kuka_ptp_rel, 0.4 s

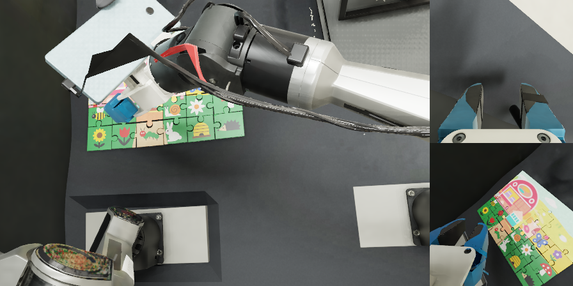R joints 64 99 -87 11 41 149, 211 209 176, 22 63 -75, 73 -62 -30, 25. L joints 62 66 -53 0 65 77, 137 475 75, 18 21 -96, 85 47 26, 51. Camera 1 0 703, 23 14 -96, -9 -98 -16

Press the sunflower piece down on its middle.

R: PTP_REL {A1 -3.15, A2 -10.22, A3 9.59, A4 2.92, A5 0.14, A6 5.44}
R: GRIP(26.0)
L: GRIP(50.5)
